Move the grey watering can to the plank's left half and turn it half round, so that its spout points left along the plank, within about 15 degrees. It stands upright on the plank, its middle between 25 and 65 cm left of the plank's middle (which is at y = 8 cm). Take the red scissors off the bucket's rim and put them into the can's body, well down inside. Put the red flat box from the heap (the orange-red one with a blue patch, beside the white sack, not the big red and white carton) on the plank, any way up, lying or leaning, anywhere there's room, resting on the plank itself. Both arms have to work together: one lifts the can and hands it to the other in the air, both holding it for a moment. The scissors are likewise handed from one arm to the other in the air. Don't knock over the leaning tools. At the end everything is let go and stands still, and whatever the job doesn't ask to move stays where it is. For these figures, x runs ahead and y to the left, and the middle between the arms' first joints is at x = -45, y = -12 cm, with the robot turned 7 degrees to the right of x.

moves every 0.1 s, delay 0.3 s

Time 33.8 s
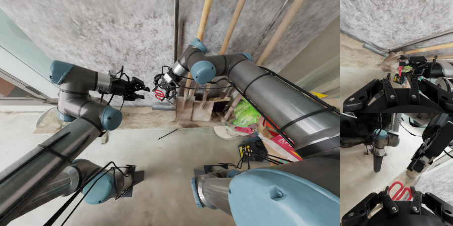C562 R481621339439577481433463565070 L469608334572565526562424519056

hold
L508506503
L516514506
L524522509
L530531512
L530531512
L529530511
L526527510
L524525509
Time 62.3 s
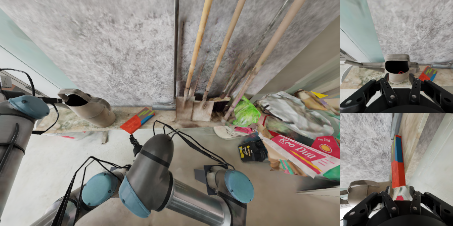C562 R426701300448538576522593469066 L349612325500582557600499501067

hold
hold
hold
hold
hold
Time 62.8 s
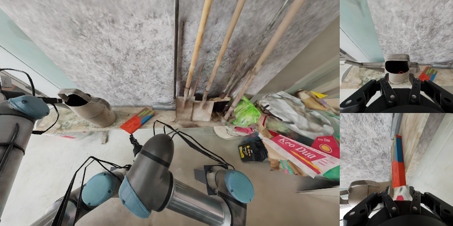C562 R426701300447538576521593469066 L349612325500582557600499501067

hold
hold
hold
hold
hold
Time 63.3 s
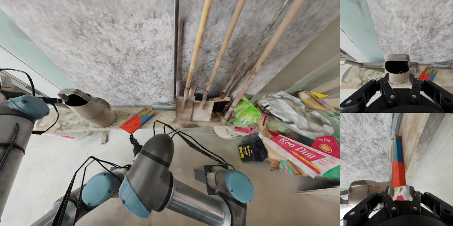C562 R426701300447538576521593469066 L349612325500582557600499501067

done
